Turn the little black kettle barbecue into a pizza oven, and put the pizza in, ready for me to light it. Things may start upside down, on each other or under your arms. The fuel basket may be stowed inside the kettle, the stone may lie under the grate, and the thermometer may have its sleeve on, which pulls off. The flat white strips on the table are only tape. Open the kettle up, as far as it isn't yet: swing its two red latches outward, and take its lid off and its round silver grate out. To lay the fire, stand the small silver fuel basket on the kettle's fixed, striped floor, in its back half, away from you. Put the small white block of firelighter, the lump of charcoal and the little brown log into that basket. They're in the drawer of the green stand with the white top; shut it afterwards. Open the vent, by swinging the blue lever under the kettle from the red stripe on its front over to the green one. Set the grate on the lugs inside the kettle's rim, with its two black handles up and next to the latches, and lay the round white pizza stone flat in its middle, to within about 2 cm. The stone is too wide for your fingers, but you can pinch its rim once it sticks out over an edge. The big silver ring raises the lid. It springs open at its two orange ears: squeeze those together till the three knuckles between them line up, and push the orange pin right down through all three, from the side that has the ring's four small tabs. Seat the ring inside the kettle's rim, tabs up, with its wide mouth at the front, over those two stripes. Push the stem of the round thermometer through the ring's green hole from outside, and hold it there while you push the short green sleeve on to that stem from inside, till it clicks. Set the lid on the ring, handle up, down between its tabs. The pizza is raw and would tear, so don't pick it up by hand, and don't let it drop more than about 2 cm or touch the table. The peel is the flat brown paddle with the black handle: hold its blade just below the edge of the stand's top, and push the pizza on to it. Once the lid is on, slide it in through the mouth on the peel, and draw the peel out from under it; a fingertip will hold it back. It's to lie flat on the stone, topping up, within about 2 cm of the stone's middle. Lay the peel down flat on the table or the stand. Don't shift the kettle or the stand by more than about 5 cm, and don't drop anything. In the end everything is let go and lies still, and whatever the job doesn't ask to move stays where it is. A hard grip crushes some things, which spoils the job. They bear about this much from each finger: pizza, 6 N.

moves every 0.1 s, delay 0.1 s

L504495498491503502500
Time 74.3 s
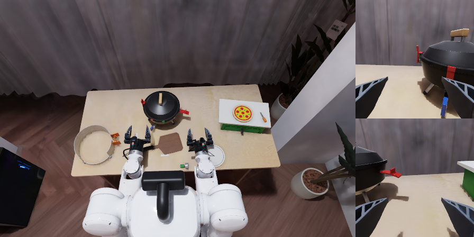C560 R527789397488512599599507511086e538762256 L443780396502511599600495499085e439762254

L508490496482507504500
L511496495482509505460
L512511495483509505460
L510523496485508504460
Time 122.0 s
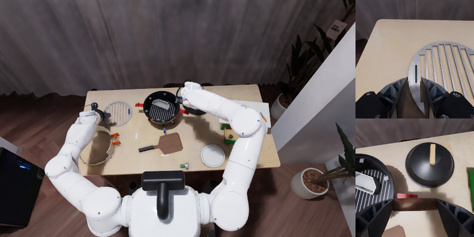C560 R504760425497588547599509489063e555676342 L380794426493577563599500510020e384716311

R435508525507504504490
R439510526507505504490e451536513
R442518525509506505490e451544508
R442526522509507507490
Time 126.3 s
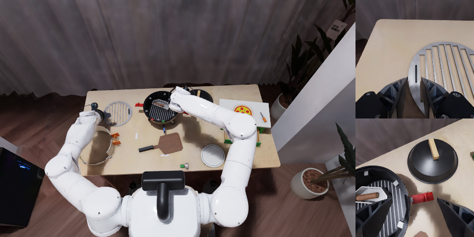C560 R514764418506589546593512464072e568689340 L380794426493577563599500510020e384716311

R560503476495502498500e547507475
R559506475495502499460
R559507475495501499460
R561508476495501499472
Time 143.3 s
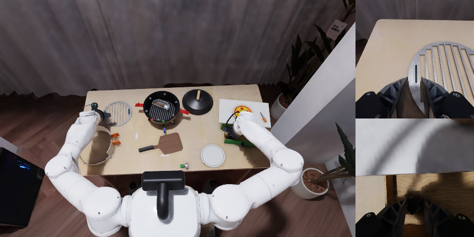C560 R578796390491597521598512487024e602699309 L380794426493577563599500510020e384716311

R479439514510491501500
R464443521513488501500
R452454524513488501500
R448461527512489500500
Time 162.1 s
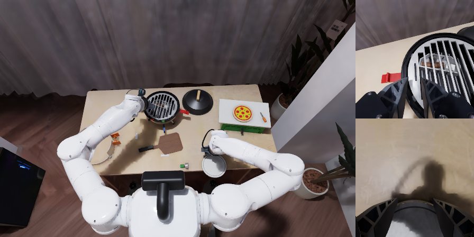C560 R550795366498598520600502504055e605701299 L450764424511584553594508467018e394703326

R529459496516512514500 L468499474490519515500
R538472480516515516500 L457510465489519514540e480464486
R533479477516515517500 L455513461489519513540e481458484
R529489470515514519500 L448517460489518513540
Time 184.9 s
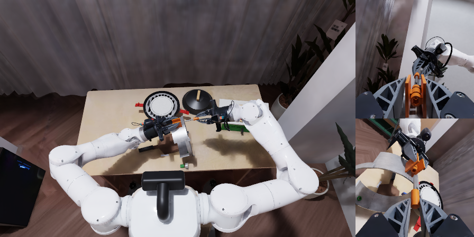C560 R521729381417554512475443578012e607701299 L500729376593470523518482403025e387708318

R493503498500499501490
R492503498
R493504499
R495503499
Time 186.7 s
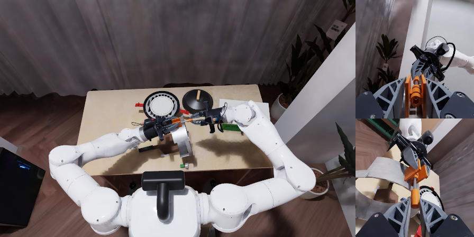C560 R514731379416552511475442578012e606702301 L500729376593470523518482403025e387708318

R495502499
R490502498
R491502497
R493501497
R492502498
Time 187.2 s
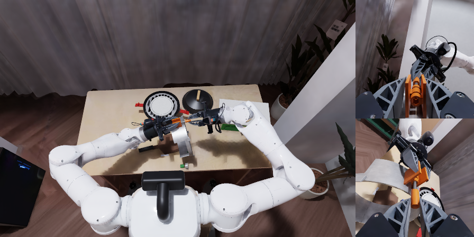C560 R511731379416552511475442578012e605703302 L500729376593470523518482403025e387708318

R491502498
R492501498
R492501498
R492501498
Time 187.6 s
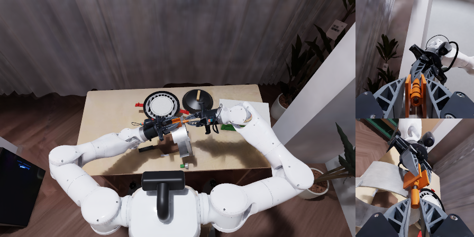C560 R508732378416552511475443578012e605703303 L500729376593470523518482403025e387708318

R493501498
R496500499
R499500499
hold
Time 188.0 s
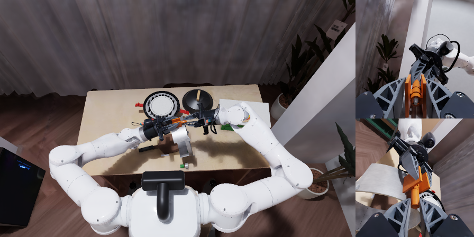C560 R507732378416553511475443578013e605703303 L500729377593470523517478404025e387708319

hold
R499500499500500499514 L497494514490502498490
R499500499500500499510 L494488528481504496490
R518492492499499501508 L492482538478503495490
R537486484498497502500 L490480543478501495490
R535512469494495504500 L483481555478497496490
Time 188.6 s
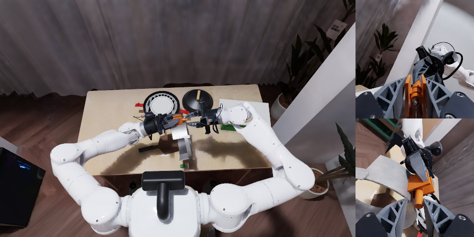C560 R511729376414549510476442578024e606703301 L501726382594472521505453412025e389708320

R500500500500500500500 L500500500500500500490
R500500500500500500500 L500500500500500500490
R487488486501492506500 L507515490485506500490
R505500492 L496502512494499500490
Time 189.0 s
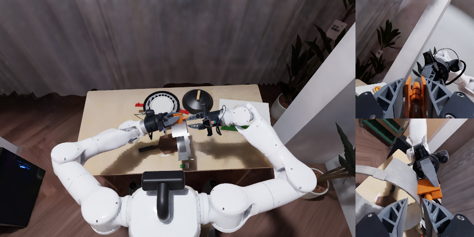C560 R512730373412548506474442577022e606702299 L500727385594474523505445416025e389707321

L499498502
L500498501
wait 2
R512494499
R525487498
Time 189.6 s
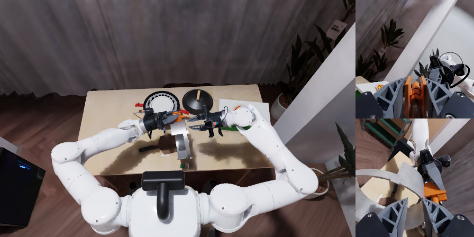C560 R513729372412548505474443578022e607701297 L500727385594474523505446416025e389707321

R524486501
R516490501
R507495500
R503497502
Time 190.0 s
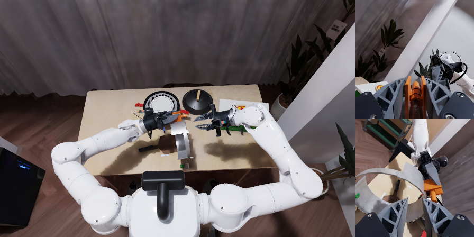C560 R520726372412548506474443578022e608699294 L500726385594474523505446416025e389707321

R501498501
R501498501
R501498501
R500498501
R500499501
R500499501
hold
R501522486497498503500 L493490521491499497490
R502544471493496506500 L487479541482499494490
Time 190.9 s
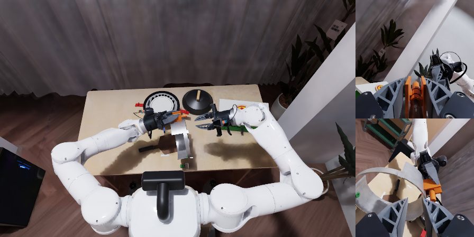C560 R520727371411546505474442577022e609699293 L500725387593473524504440420025e390707321

R503553467490496505500 L485476545483498494490
R502544471491497505500 L488480538485498494490
R501529481494498503500 L492489525490499496490
R501520488496499502500 L494493517494499498490e502505501
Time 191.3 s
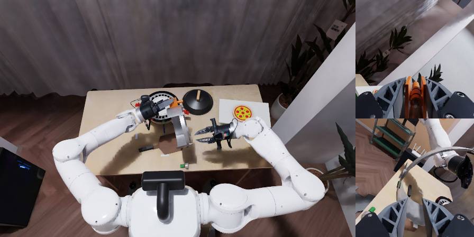C560 R521744359408540495474450582022e609700290 L494717403590471532499425434025e391706323

R500509495 L497498508497500499490e500505499
R501505498 L498500503
L500503500
L500503499
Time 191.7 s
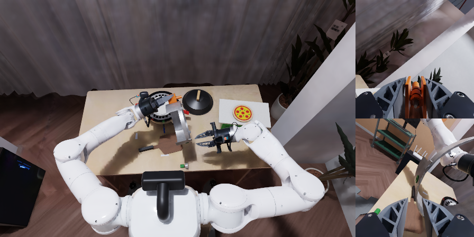C560 R521746358408539495474450583022e609700290 L494716405590471533499423436025e392707324

L500503499
L499502500
L499502500
L500502500
L500502500
L499502500
L499502500
L499502500
L499502500
R491502499499500498500 L499502500
R483503499498500498500 L499502500
R480500499498499499500 L499502500
R488500500
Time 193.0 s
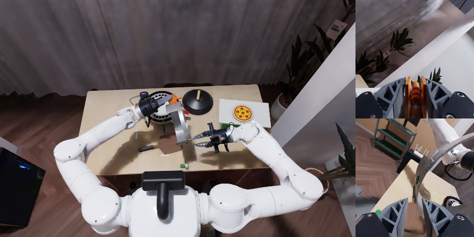C560 R517748358409541494473453584022e609701291 L494716405590471533499423436025e392707324

R490501500
R491502500
R490502499
R492502499
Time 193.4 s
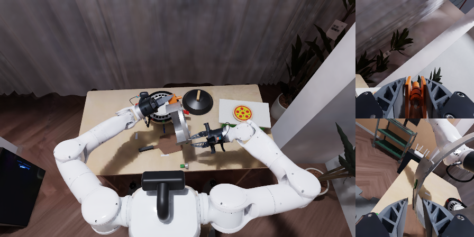C560 R513749358409541494473453584022e608703293 L494716405590471533499423436025e392707323

R492502499
R492502499
R492502499
R495501499500500500478
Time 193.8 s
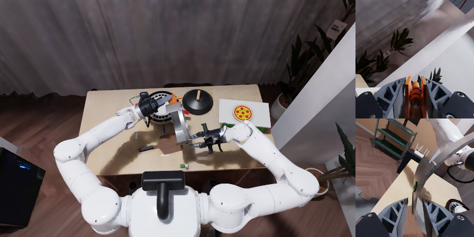C560 R511750358409541493473453584017e608704294 L494716405590471533499423436025e392707323

R497500499500500500478
R499500499500500500489
hold
hold
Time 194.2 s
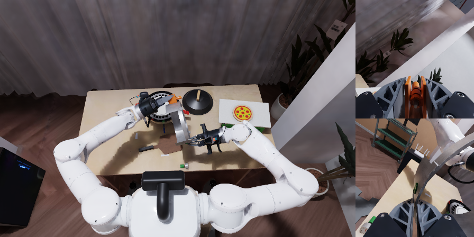C560 R510750358409541494473453584004e608704294 L493716405590471533499423436025e392707323

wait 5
L500500500500500500520
L500500500500500500520
L500500500500500500517
R499498501
R499498501
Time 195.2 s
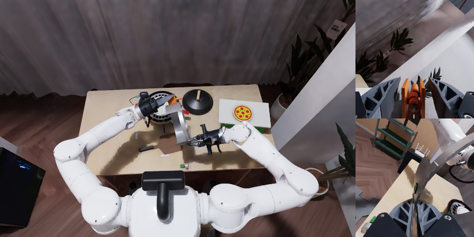C560 R510750357409542493472454584004e608704294 L493716405590471533498423436044e391707323

R500498501
R500498502
R500498502 L491503497
R500498502 L484506494
R500498501 L482508494
R500498501 L491506496
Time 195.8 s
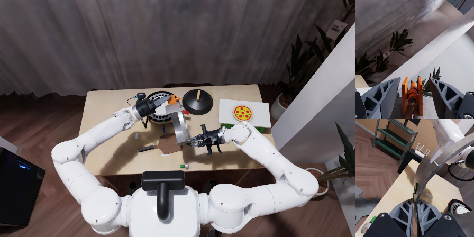C560 R510750357409542493472454584004e608704294 L488717403590471533498423436044e390707321

R500498501 L492505497
R500498501 L492505496
R500498501 L491506496
R499498501 L493505496
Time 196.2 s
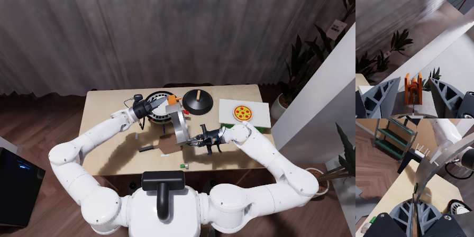C560 R510750357409542493472454584004e608704294 L485718402590471533498423436044e388707319

R499499501 L493505497
L493505497
L493505497
L495504497
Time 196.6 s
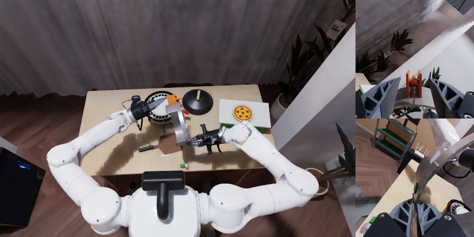C560 R510750357409541493473453584004e608704294 L483719401590471533498423436044e387707318

L498503498
L500503499
L500503499
L500502499
L500502499
L500502499
L500502499
L500502499
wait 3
R500495506506499492497 L480517486
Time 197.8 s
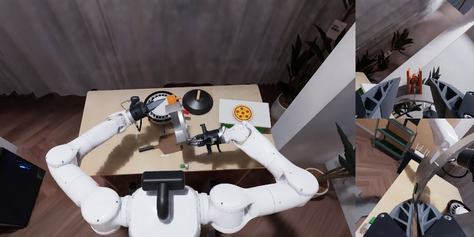C560 R510750358410544494471453584004e608704295 L481720399590470532498423436044e384707315

R499491513511499485497 L461532471
R494485520514497483497 L450543466
R493489524514496482497 L452540464
R491492533513496482497 L457536468
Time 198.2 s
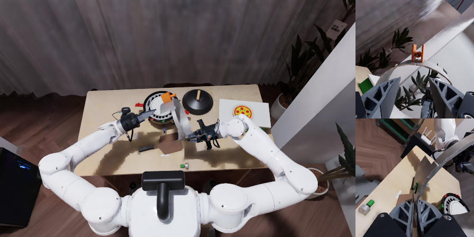C560 R509748365422563500458448575004e605704300 L466733387590470532498423436044e380709307

R490494539512496481497 L462532473e489508476
R490497545512496481497 L474522482e493507483
R490499548511495481497 L482514490
R490503550509495481497 L493504496
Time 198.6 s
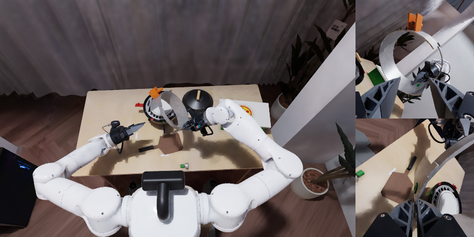C560 R506748382442581508439451562004e595705317 L455743378590471533498423436044e376711300

R489504552509495481497 L497501500
R490507551508494480497
R491509549507494479497
R493511546507494479497
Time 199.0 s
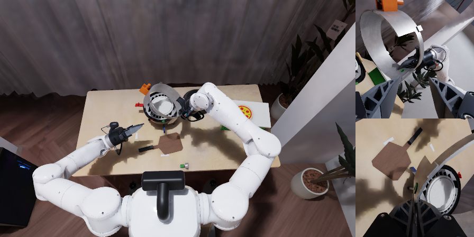C560 R501750402466593515422463550004e578701334 L454743378590471533498423436044e376711300

R494512542506494479497e451476529
R496513535505494479497e452475523
R499513531505494478497
R501513521503495480497
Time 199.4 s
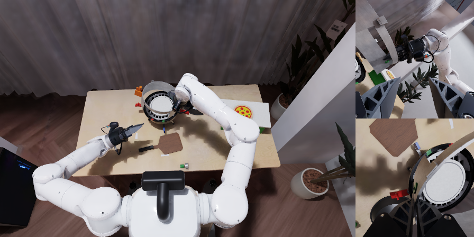C560 R497756418495597522408487538004e558694344 L454743378590471533499423436044e376711300

R501512513502496483497
R503508508502497489497e478488504
R502505505501498493497e486486502
R506500505501500495497
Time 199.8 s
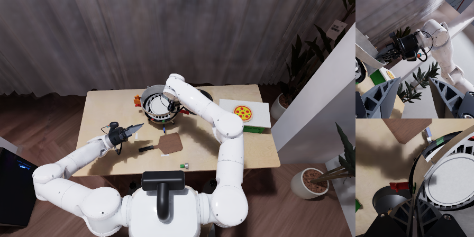C560 R497759420507597524406499533003e548692346 L454743378590471533499423436044e376711300

R504500502
R503500501
R502500501
R503500501
R503500500
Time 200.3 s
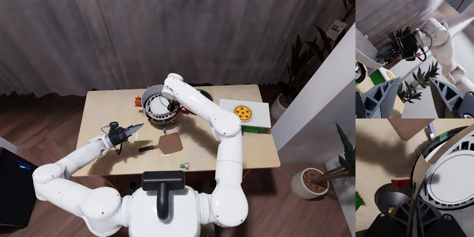C560 R497759421509597524406500533003e547690347 L454743378590471533499423436044e376711300

R503500500
R502500500
R502501500
R502501500
R502500500
R502500500
R502500500
R503500501502505501497
R503500501504510503497
R503500501503507502497
Re501496500
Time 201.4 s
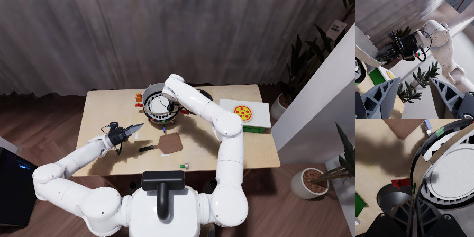C560 R498759421508596527409496542003e548690346 L454743378590471533499423436044e376711300

Re499496500
hold
hold
hold
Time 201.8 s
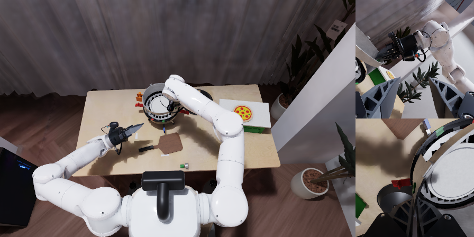C560 R498759421508596527409496542003e548689346 L454743378590471533499423436044e376711300

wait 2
R499500500496500501497
R499501500492500501497
R500505501495501501497
R501510501
R501509500e498495500
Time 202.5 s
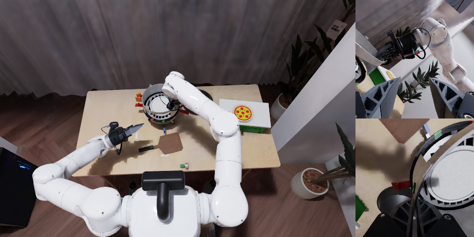C560 R497760421507598521409498542004e545689347 L454743378590471533499423436044e376711300

R502505500e497491500
R504500503
R503501504
R502502504501500499497
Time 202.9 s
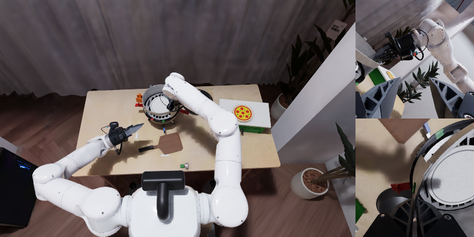C560 R498761422508597521409498542003e545688347 L454743378590471533499423436044e376711300

R501504501503500499497
R500506498505500499497
R500506497504500500497e508492499
R500505497503500500497e505491499
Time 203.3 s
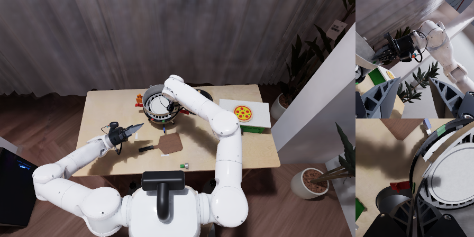C560 R498763421508596526409496542004e546687346 L454743378590471533499423436044e376711300

R501503498
R501503499
R501503499
R501503499
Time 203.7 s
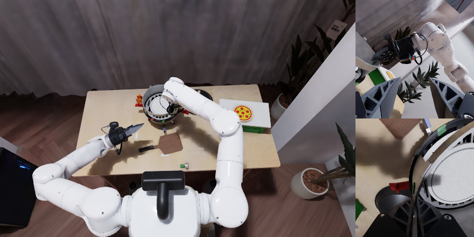C560 R498763421508596528409496542005e546685346 L454743378590471533499423436044e376711300

R501503499
R501503499
R501503499
R501503499
R501502499
R501502499
R500502499
R500502499
R501502499
R501502499500500499516
R500502499500500499516
R500502498499500500512
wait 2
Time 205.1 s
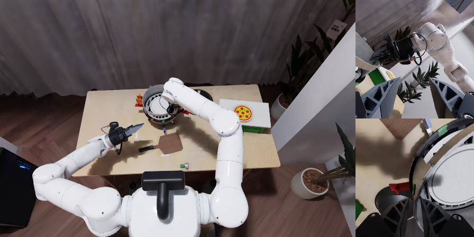C560 R497764421508596527409496542018e547684346 L454743378590471533499423436044e376711300

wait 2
R499477495
R498454490500501501500
R498458486500508510500
R502478479497515518500
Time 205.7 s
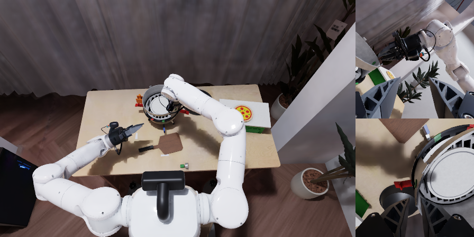C560 R498752416502597524414489550018e556681344 L454743378590471533499423436044e376711300

R510502464494518520500
R511512453494517520500e558504478
R513524443492515518500e557510473
R516527441492514515500
